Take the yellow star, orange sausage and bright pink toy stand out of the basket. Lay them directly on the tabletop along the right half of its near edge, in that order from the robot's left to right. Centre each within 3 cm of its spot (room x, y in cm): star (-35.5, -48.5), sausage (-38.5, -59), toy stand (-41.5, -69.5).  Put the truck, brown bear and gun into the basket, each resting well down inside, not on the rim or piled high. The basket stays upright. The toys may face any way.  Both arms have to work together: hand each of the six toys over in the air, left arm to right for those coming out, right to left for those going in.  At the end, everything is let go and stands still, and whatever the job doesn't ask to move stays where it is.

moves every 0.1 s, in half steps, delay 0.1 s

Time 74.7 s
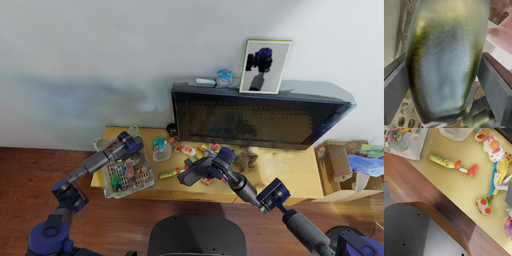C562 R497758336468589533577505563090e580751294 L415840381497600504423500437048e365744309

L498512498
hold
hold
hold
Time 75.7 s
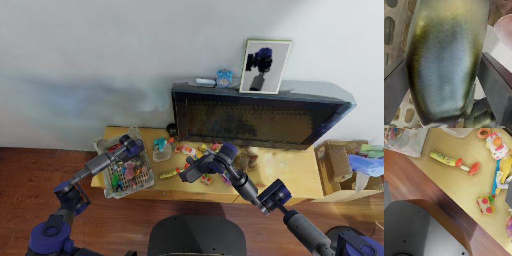C562 R499762339466590527576510564090e582752294 L414844381496600504422500437048e367746308

R553558560474498511500e534520491
R565566565473498515500e538520490
R577574569473498521500e546524488
R591582570475502527500e551526486
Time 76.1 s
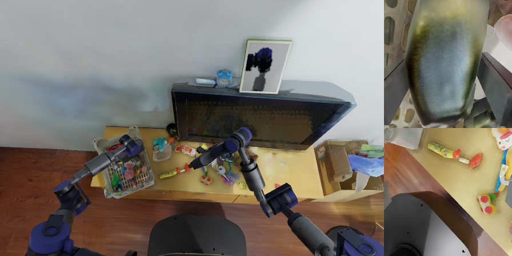C562 R511774352456589509572529564090e589756292 L414844381496600504422500437048e367746308

R605584569477504533500e555526482
R617588567482508535500e559524481
R627588562486514537500e563522481
R639586558492518538500e565522479
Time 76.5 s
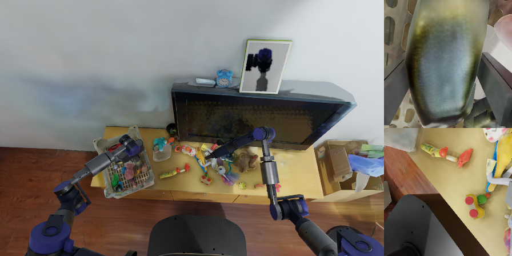C562 R533792367436576499563554556090e601761289 L414844381496600504422500437048e367746308

R648584554498522538500e567520477
R656580547504526536500e567516477
R660574539507530532500e567514475
R660566531511532528500e565512475
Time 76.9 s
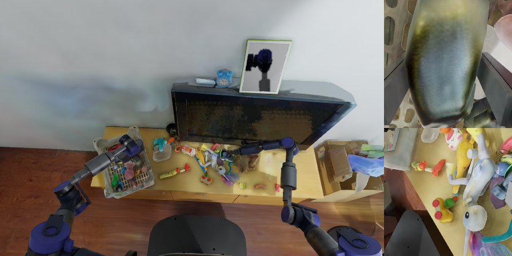C562 R564809378418556511554570548090e614765284 L414844381496600504422500437048e367746308

R657560525513532523500e563508477
R651552517513532517500e559506477
R639542512513532513500e551504478
R620534507512528509500e543504480
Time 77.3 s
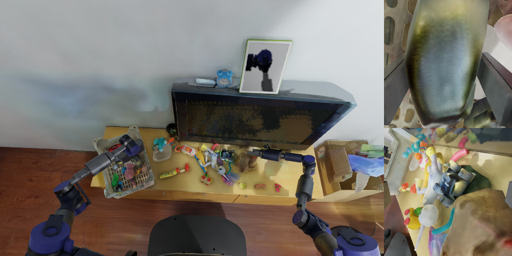C562 R596821383416540535553573543090e627767280 L414844381496600504422500437048e367746308

R598528502510522508500e537502484
R572518501508516504500e528500489
R542510500504510502500e514500493
R516504499e506500498
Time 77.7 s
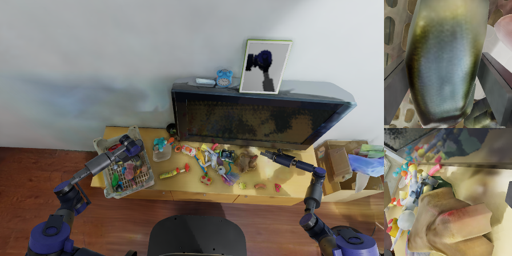C562 R614826384420534550556573540090e633767277 L414844381496600504422500437048e367746308

hold
hold
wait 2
R479520513498504500500e488500507
R426560537492510502500e463498520
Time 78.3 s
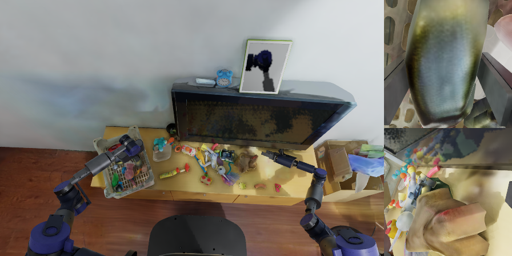C562 R615827384421534551557573539090e633767277 L414844381496600504422500437048e367746308

R380588545486514503500e445494526
R389568533488510503500e451496522
R448528512e478496511
R488506503
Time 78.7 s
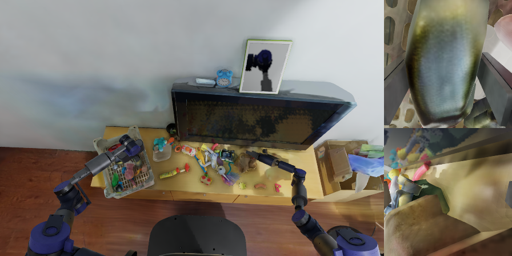C562 R595841390424537554557577529090e625766280 L414844381496600504422500437048e367746308

hold
hold
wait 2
R499502488e491506486
R496506460e476520459
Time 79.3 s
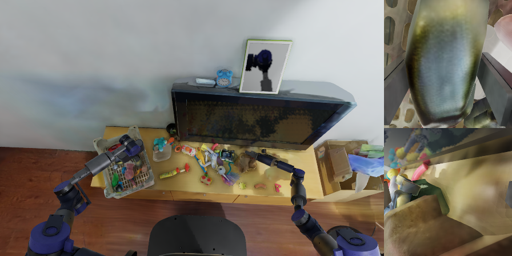C562 R595841391424537554558576529090e624767279 L414844381496600504422500437048e367746308

R493508428e461532428
R486506409e452534410
R484500411e454528412
R487498437e469516439
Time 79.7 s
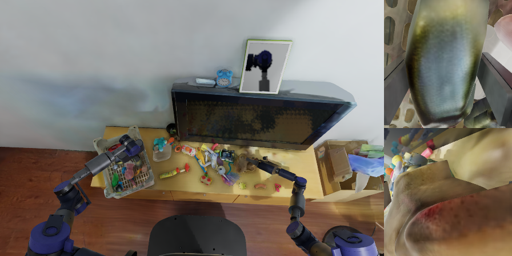C562 R595842377425537555558576529090e618772268 L414844381496600504422500437048e367746308

R493500472e487506475
R498502494
hold
hold
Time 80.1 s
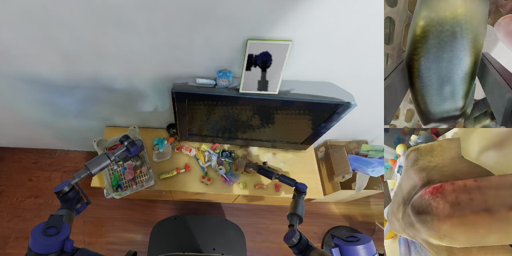C562 R594842371425537555558576528090e615773261 L414844381496600504422500437048e367746308

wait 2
R500500500500500500494 L500500498500502500514
R500500500500500500494 L500500500500502500508
R500500500500500500488
R500500500500500500488
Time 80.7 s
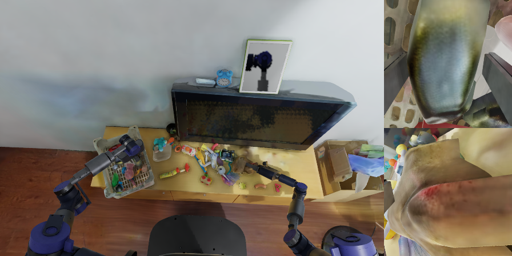C562 R594842371425537555558576528082e615773261 L415844381497600504422500437057e367746308

R500500500500500500488
R500500500500500500488
R500500500500500500488
R500500500500500500488
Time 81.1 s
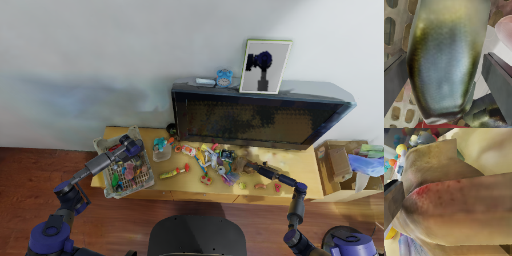C562 R594842371425537555558576528067e615773261 L415844381497600504422500437056e367746308

R500500500500500500488
R500500500500500500494
R500500500500500500494
R500484500500500500494 L500480500
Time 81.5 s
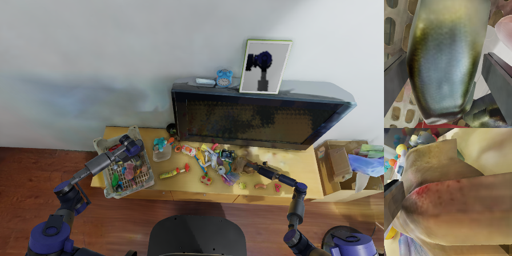C562 R594842371425537555558576528066e614773260 L415844381497600504422500438056e367746308

R500470500500500500504 L500462498
R488448499498498500500 L500434500
R476432497494496502500 L498412502
R444428496488492505500 L510408498499498488500
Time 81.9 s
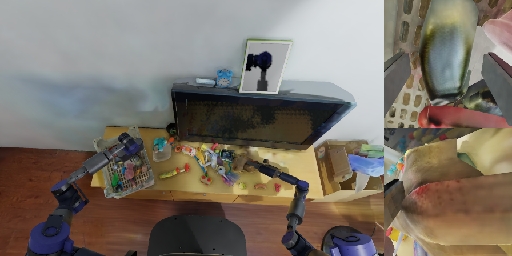C562 R593833372424537554557577528066e611774259 L416834380497600504421500438056e364744309

R418432496480488505500 L520412493499496478500
R404436494480486505500 L533418487499496472534
R404436496482488505500 L547422480499496468534
R404438494482490507500 L561424473499496466518
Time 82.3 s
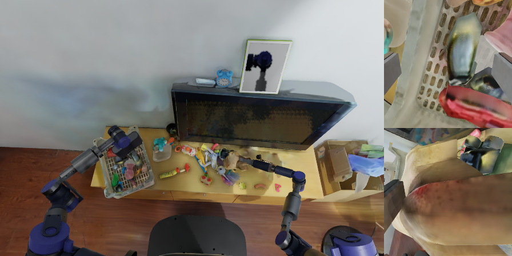C562 R576820370419541542552583520066e604773260 L422815378514599503424513437082e357741308

R402438496482488507500 L571424469499496468500
R402438496482488505500 L577426467499496468500
R404436498482488505500 L577424467499496466500
R402436496482488507500e475486525 L577424467499496466500
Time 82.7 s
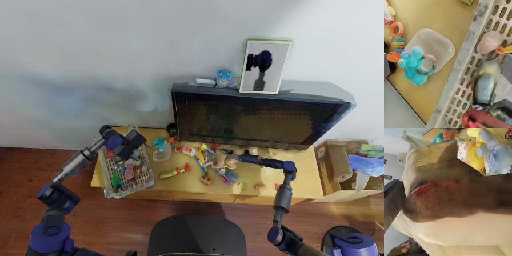C562 R556807369414542529547587512066e596770264 L437799372537593503431530434091e353742304

R402436496482488507500e477486527 L577424467501496468500
R404438494482488505500 L577424467501496468500
R404438496482488505500 L577424467499496466500
R402436496482488507500 L577424467499496466500
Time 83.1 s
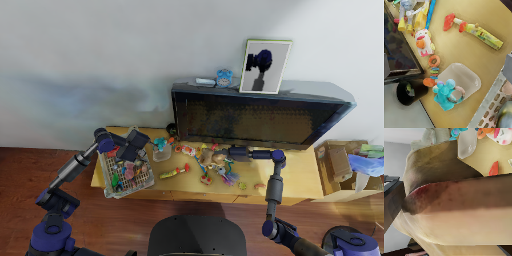C562 R536793368410542516543590503066e589766271 L452782365558581505442545432091e352745299

R404436496482490507500e476476537 L577424467499498468500
R404436496482490507500e482476537 L579424467499498468500
R406438496482488505500 L577424467499496468500
R420444498484490505500 L565436471499496472500
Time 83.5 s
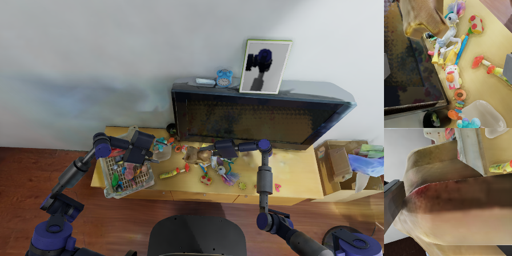C562 R515781367408539503538592493065e583760278 L469766358576565506456557431091e355750295

R432452497488492505500 L555446476499498476500
R462476498494496502500 L529470487499500486500
R488492499e508502506 L508492496
Re514506503
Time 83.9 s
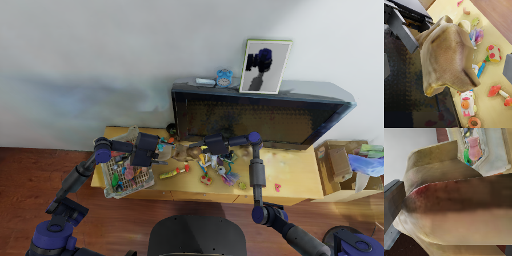C562 R503772366407536496536593489065e578755284 L478757354584554506465562430091e358754293

hold
hold
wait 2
L520516503500496502500e514508501
L563548511500488504500e546524500
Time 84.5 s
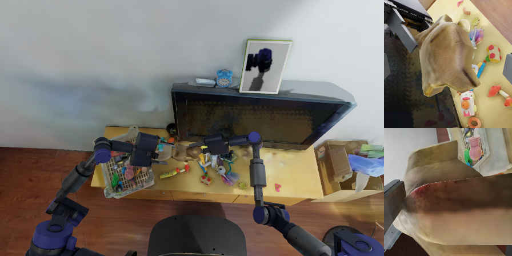C562 R503772366407536496536593489065e580756284 L479757355584554507466562430091e360754292

L599564510502484506500e572536499
L584546502502490504500e562528499
L540516498e530512499
L510502500
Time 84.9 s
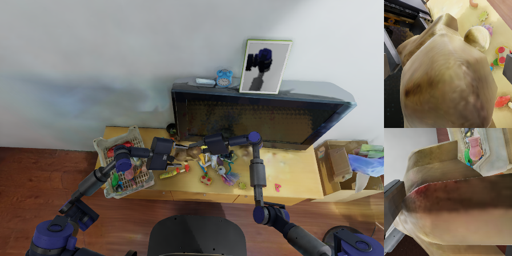C562 R503772366407536496536593489065e580756284 L495767355582556513470562428091e370759292

R500500500500500500504
hold
hold
L500500500500500500494
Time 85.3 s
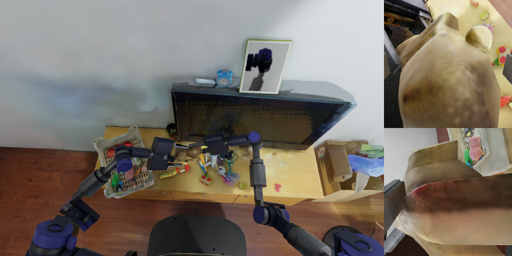C562 R503772366407536496536593489065e580756284 L495767355582556514470562428091e370760292

L500500500500500500494
L500500500500500500488
L500500500500500500488
L500500500500500500488
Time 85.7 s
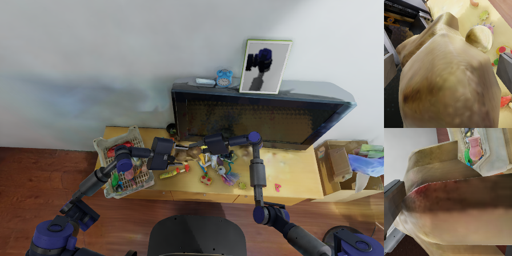C562 R503772366407536496536593489065e580756284 L495767355582556514470562428078e370760292

L500500500500500500488
L500500500500500500488
L500500500500500500488
L500500500500500500488
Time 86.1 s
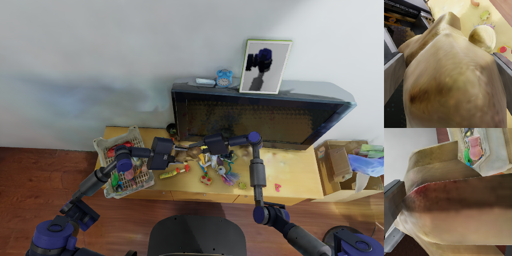C562 R503772366407536496536592489064e580756284 L495767356582556514470562428063e370760292

L500500500500500500488
L500500500500500500494
L500500500500500500494
L498500500500500500494
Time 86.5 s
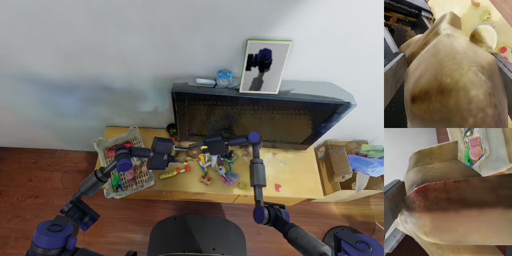C562 R503772366407536496536592488064e580756284 L495767356582556514470562427061e370760292

L498500500500500500504
hold
hold
R500500500500500500526
R500500500500500500526
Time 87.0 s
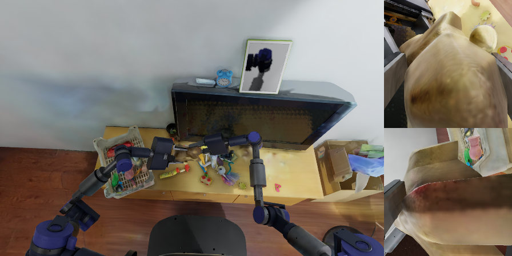C562 R503772366407536496536592488071e580756284 L495767356582556514470562427061e370760292

R500500500500500500511 L500500500500500500504
hold
hold
L502500500500500500504
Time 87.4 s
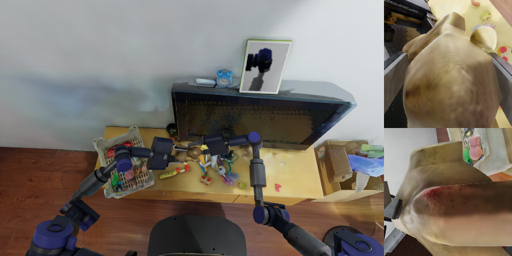C562 R503772366407536496536592489090e580756284 L495767356582556514470562427058e370760292

R518490501
R534478503
R548468504
R556462504e537508514
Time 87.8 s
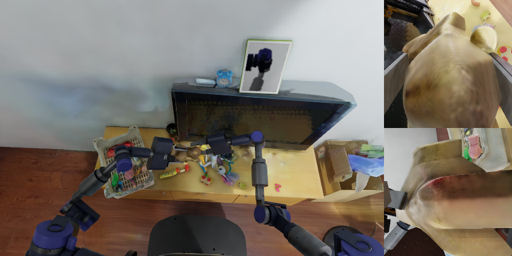C562 R508770366407536495537592488090e581756285 L495767356582556514470562427058e370760292

R536476502e530508511
R512494501
hold
hold
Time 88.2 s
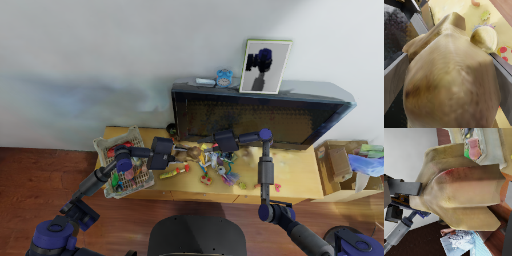C562 R515766368407536496536592489090e586757286 L495767356582556514470562427058e370760292

hold
L496504502500498500500e498502496
L488518507500494504500e498502494
L479534515498490510500e498502492
L467548523497484516500e500504492
L457560528497480520500e498504490
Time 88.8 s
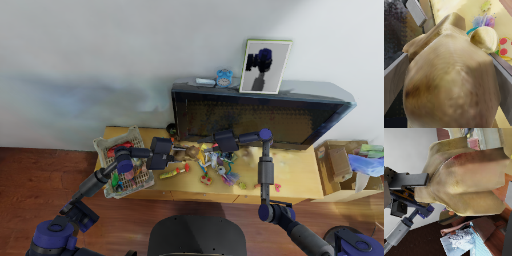C562 R515766368407536496536592489090e586757286 L491771359578560519472560425058e370760291

L445570532497476522500e495506486
L432574539497472524500e495506482
L422574539499468528500e495506482
L412572542501464528500e493506480
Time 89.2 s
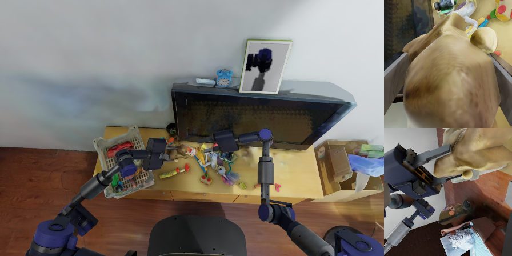C562 R515766368407536496536592489090e586757286 L479786366562572531477554419058e369761288

L404566540503460528500e493508476
L396558541507458528500e493508476
L392546539511458526500e491506474
L391534535513458525500e491506476
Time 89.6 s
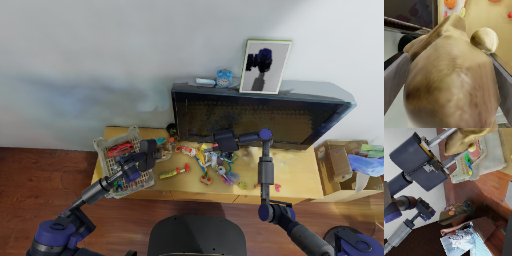C562 R515766368407536496536592489090e586757286 L458799376534581548492554416057e368763283

L393522531515460523500e493506476
L397508527519460519500e493506476
L403496520521462517500e493506474
L413486516523466517500e493504478
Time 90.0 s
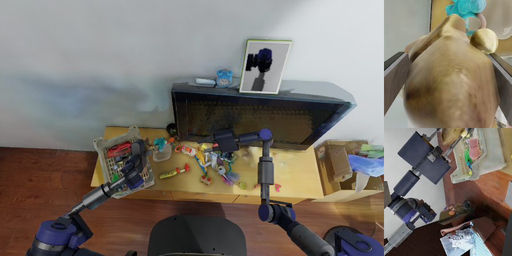C562 R515766368407536496536592489090e586757286 L436803382504577564509563423057e367764279

L422480511525470513500e493504480
L434474507525474511500e493504478
L444472504522476509500e495504482
L456474502520482507500e497502486
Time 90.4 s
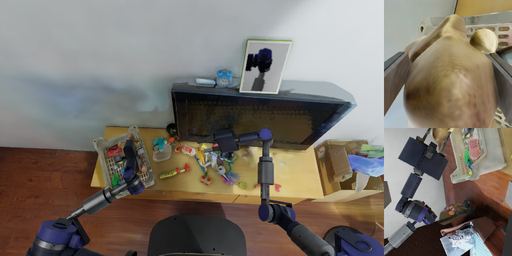C562 R515766368407536496536592489090e586757286 L419798385482564575518577439057e365765274

L466478499516486505504e495502486
L476482497512490503500e498500490
L488488499508494502500e498500494
L496496500e498500498
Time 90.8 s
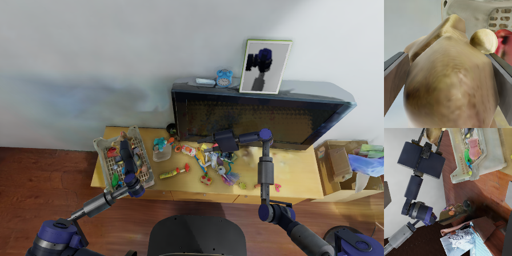C562 R515766368407536496536592489090e586757286 L413793385472555579521584450057e365765272

hold
hold
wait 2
L502516502e500500498
L504552510e506504496
